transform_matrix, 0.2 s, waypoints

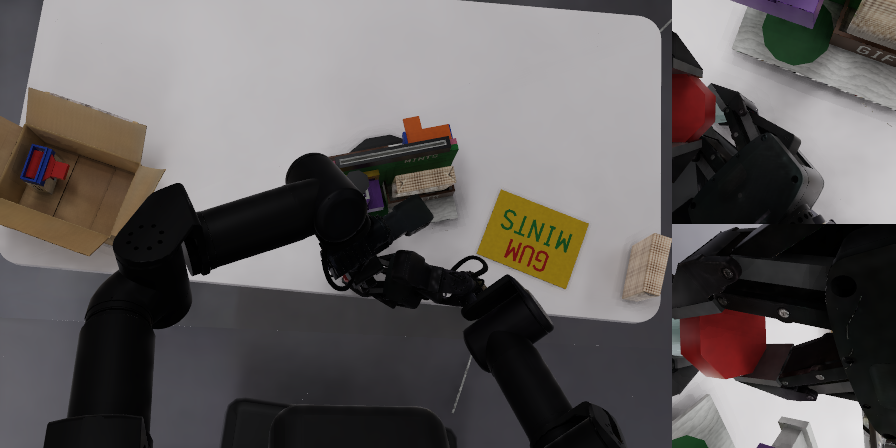R 362 18 51, 9 88 -47, 99 -10 0, 28. L 362 19 103, 0 0 -100, -77 -64 0, 48. Camera 130 17 1420, 22 3 -97, 14 -99 0
right matrix: 0.048 0.995 0.089 0.362 0.472 -0.101 0.876 0.018 0.880 0.000 -0.475 0.051; gripper: 0.028
left matrix: 0.643 -0.766 -0.001 0.362 -0.766 -0.643 0.000 0.019 0.000 0.001 -1.000 0.103; gripper: 0.048

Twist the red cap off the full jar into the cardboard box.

right gripper: 0.000
left matrix: 0.643 -0.766 -0.001 0.362 -0.766 -0.643 -0.001 0.019 0.000 0.001 -1.000 0.103; gripper: 0.004
